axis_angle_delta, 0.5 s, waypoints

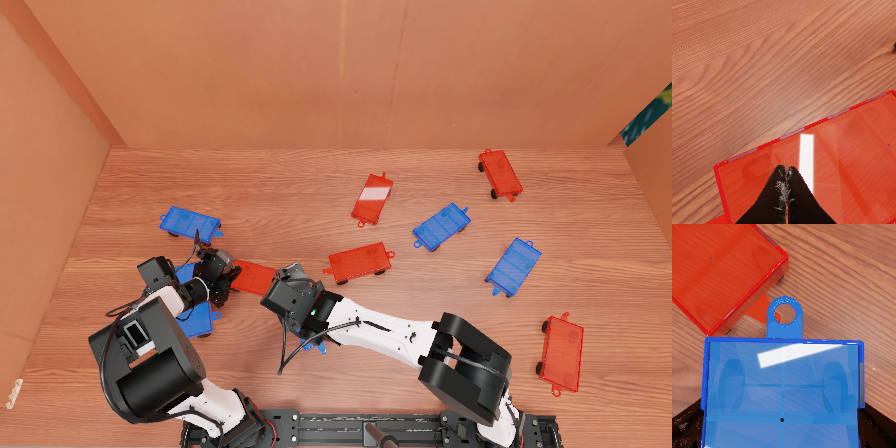R 260 157 63, 41 25 -88, 49 -87 -2, 71. L 338 318 64, 64 -55 -54, -65 -76 0, 0. Camera 17 54 890, 48 2 -88, 1 -100 -2

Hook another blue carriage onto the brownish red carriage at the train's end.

right position: -0.1 0.7 -0.7; rotation: 0.43 -0.33 0.84 0.8; gripper: 5.9
left position: 0.0 0.0 -0.3; rotation: 0.59 0.81 -0.08 0.2
